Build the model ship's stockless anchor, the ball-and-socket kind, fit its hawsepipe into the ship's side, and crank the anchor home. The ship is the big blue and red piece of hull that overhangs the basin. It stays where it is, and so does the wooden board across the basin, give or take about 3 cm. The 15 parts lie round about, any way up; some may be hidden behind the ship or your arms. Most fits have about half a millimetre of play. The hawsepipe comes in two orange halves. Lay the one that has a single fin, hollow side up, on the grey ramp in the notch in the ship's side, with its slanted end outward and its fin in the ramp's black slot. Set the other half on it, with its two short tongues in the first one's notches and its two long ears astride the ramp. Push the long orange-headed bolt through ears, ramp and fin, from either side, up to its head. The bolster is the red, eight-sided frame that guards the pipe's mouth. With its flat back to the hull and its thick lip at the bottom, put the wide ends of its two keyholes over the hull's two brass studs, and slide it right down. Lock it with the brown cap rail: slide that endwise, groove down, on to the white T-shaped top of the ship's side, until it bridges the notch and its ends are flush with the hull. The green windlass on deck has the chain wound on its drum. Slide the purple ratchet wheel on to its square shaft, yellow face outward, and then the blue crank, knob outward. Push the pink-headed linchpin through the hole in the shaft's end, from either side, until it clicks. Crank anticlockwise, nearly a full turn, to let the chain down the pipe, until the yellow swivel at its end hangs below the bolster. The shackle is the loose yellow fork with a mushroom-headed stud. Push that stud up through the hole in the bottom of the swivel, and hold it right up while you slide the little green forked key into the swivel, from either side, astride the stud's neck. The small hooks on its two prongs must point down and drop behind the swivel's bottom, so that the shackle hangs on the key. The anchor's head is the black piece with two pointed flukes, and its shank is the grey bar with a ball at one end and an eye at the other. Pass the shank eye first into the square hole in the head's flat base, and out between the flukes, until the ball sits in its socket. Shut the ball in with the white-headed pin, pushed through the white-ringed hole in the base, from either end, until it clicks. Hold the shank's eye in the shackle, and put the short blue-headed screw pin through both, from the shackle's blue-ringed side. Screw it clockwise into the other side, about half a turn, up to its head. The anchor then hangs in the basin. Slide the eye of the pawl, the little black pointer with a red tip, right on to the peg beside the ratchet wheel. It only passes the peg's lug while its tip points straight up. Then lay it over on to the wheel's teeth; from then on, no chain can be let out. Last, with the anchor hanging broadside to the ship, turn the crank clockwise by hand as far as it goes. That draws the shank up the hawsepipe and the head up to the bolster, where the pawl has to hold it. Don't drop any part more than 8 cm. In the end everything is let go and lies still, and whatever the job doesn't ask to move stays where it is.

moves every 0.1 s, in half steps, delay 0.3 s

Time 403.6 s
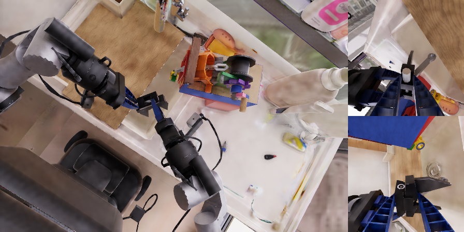C580 R509664278464544582538588470042e546629154 L496665277564568465486555582021e397650284

R504500502 L497504497
R504500502 L497504497
R504500502 L497502497
R504500502 L497502497
L497502497
L497504497
L497504497
hold
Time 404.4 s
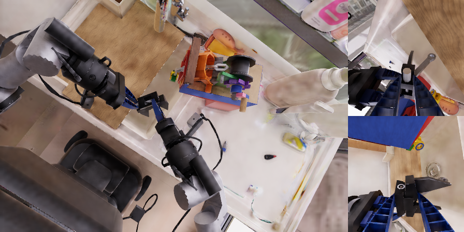C580 R509664278465544582538587469042e546629154 L496665277564568465486555582021e397650284

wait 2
L473488505505502496507
L447476511511504491507
L449480514510502494505
L459492511517506489500
L464498510526512481500
R508494494498508513490 L465502511528510481500
R514490486496518527490 L466500513530510483500
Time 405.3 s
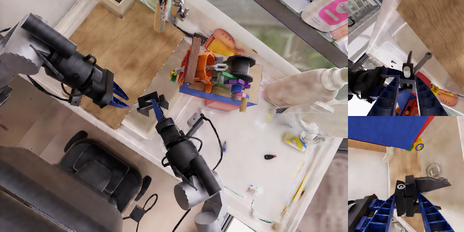C580 R509664278465544583538588469042e546629154 L489662278566567467490552585028e390649283

R517492480493522532490 L470498517531510481500
R514492480492522533490 L474496519530510483500
R516488481493520532490 L480498523531508484500
R516488481492518533490 L484498527532508486500
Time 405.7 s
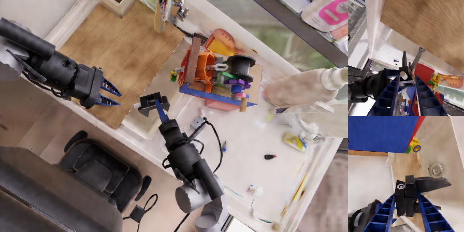C580 R512663277466541585524591465042e544629151 L482662280574563476506529595028e378649275

R517488483489516533490 L485502529535508489500
R517486486489514533490 L489504530535508489500
R517484486486510533490 L492506531535506491500
R518486487482508534490 L492508533536506493500
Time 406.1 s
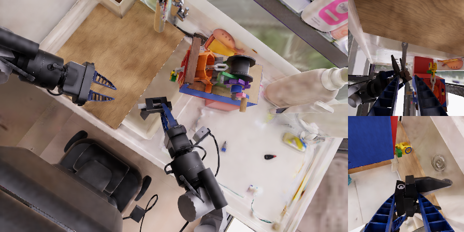C580 R515660273469538587495591458042e541628145 L478661285579559485516504599028e371649268

R521488490479506531490 L492508533537506494500
R519486494478504529490 L490510535536504496500
R517488496476504528490 L490506538537504497500
R516490497476504528490 L488502539537502500500
